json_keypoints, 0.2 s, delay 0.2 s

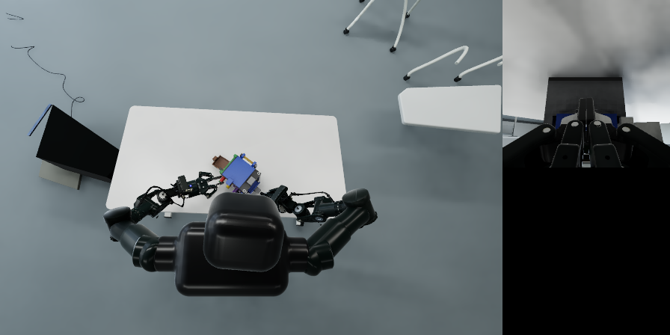R 273 -109 68, 44 56 -70, -79 61 0, 3. L 326 97 119, 38 -89 -24, -92 -39 0, 29. Camera 10 -45 1283, 31 0 -95, 2 -100 1
{"right": {"points": [221.1, -176.3, 152.4, 282.7, -116.2, 68.0, 264.3, -102.0, 68.0]}, "left": {"points": [280.8, 204.3, 147.7, 303.1, 87.3, 118.8, 348.6, 106.5, 118.6]}}

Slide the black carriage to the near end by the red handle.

{"right": {"points": [221.1, -176.2, 152.4, 282.7, -116.0, 68.1, 264.5, -101.9, 68.0]}, "left": {"points": [282.6, 206.9, 147.8, 304.1, 89.8, 119.1, 349.4, 108.4, 118.8]}}
